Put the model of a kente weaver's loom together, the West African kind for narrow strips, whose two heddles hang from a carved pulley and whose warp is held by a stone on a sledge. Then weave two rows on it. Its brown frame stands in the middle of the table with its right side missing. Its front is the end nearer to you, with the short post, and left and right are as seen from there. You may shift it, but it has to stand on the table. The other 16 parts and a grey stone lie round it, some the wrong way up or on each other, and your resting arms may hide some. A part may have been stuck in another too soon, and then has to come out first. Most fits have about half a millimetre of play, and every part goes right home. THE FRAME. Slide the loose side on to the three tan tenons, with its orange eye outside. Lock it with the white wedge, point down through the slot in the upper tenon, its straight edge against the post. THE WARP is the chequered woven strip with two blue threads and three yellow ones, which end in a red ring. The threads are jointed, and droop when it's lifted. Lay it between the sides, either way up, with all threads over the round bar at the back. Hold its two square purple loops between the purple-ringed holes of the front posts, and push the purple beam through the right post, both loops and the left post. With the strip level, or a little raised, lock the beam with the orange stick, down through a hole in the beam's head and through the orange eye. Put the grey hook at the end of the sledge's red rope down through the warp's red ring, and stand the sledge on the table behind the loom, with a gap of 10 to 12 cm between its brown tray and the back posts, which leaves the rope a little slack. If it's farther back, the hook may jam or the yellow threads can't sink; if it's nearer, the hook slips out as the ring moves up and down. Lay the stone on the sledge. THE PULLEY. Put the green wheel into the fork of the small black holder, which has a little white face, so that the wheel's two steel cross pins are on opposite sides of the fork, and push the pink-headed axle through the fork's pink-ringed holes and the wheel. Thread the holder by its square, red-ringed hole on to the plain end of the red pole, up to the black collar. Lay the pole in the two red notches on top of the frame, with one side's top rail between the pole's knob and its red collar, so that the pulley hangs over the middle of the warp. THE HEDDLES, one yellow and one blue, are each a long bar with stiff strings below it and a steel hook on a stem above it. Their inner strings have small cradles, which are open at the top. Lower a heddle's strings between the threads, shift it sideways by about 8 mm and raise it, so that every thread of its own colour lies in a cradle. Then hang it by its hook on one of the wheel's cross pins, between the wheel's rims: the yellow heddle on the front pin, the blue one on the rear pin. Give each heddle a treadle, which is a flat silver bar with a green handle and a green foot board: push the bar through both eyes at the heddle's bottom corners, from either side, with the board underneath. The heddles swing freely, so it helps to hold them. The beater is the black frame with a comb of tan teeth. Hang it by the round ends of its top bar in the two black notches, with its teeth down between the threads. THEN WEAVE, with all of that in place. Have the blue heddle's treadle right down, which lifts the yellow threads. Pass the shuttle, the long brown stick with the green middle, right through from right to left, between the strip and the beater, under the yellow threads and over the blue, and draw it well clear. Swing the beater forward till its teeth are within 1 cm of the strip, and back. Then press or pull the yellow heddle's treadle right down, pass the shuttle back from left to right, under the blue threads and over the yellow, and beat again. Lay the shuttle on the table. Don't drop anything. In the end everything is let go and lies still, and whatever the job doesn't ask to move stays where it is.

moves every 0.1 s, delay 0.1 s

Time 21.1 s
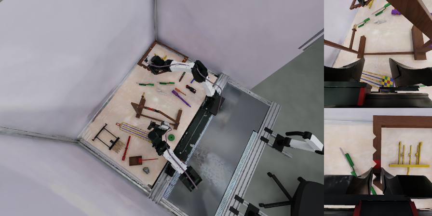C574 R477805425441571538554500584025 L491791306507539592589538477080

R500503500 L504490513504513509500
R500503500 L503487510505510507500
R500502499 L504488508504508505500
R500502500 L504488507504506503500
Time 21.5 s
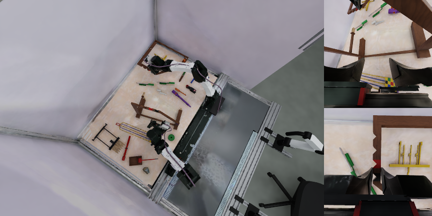C574 R477805425441571538554499584025 L491792308511540591586543471080

R500502500 L503489506503505503500
R501502500 L503489506503505502500
R500502500 L503489506503505502500
R500502500 L503490506503504501500
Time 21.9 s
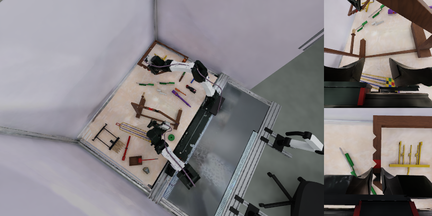C574 R477805425441571538554499584025 L491792308512539591584545470080

R500502500 L504491505503504501500
R500502500 L504492505503504501500
R500502500 L504492505503504501500
R500502500 L504492505503504501500
L504492505503504500500
L504492505503504501500
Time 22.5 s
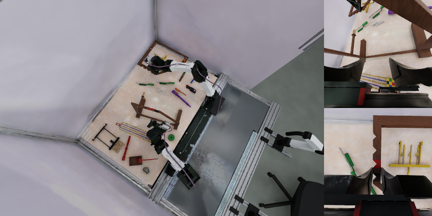C574 R477805425441571538554499584025 L491791308512539591584545470080

L503492505502504501500
L502493504502503501500
L502493504502503501500
L502493504502503500500
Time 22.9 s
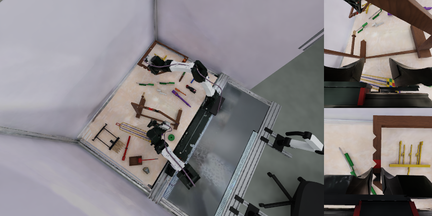C574 R477805425441571538554499584025 L491791308513538592583546469080

L502493504502503500500
L502493504502503500500
L502493504502502501500
L501493504
L501494503
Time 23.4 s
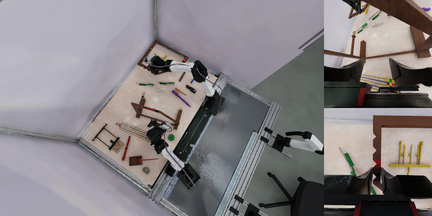C574 R477805425441571538554499584025 L492791309514538592583546469080

L501494503
L501494503
L501494503
R505484494494498505490 L500494502
R509468488488497510490 L500494502
R513452480482495515490 L500495502
R518437477479494518490 L500496502
R518424475478494521490 L500496502
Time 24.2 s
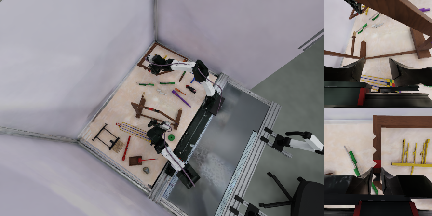C574 R479803423437572530552510585025 L492790309514538592583546469080

R516423471477493522490 L500496502
R516429466476491521490 L500496502
R517437463474490519490 L500496502
R518441462473489518490 L500496501
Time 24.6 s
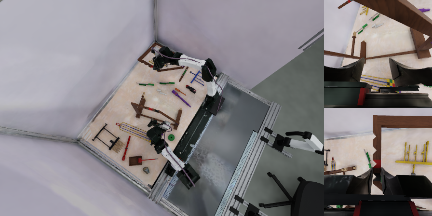C574 R482784421424563519546532583025 L492790309514537592583546469080

R519440462473489518490 L501498501
R520436461474489519490
R521433460474489520490
R521430460474489521490
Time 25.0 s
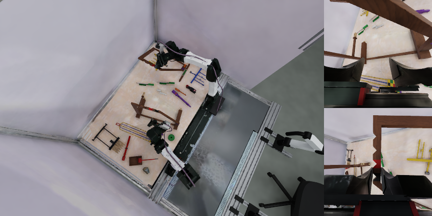C574 R487768414414551500534558574025 L492789309514537592583547469080

R520428462475489522490
R519427463475488523490
R519426464476488523490
R520430462476487522490
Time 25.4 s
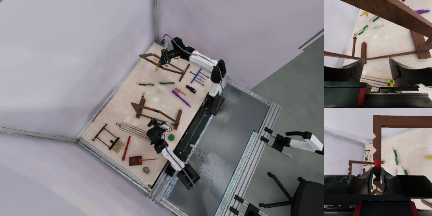C574 R492753408407535487521578559025 L492789310515537592583547468080

R521433460476487521490
R520447453476487517490
R519460448475486513490
R516478444476486508490
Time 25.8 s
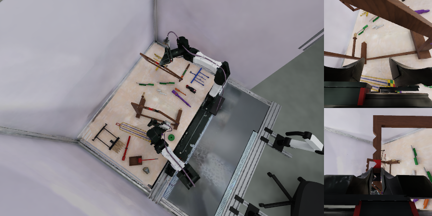C574 R495740401404516477506592540025 L492789310515537592583547468080

R512490441477485505490
R510495445482486503490
R510499446483486502490
R511499449484488502490
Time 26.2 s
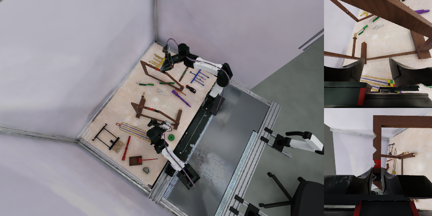C574 R496742389406509467503598519025 L492789310515537592583547468080

R511498454486489503490
R510499458488490503490
R509499465491492503490
R509500469493493503490
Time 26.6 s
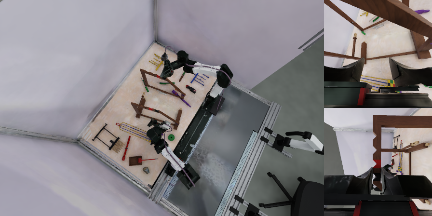C574 R496747378409506460504600506025 L492789310515537592583547468080

R509498474495494503490
R508497478497495503490
R507497482498496503490
R507499483499496503490
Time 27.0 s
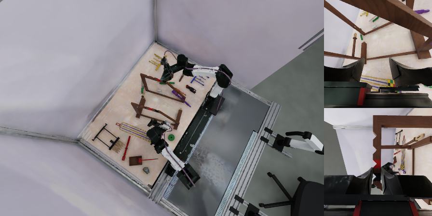C574 R496749374410504457503600501025 L492789310515537592583547468080

R507501483499496502490
R507503483498496502490
R506504484498497502490
R506504484498497501490
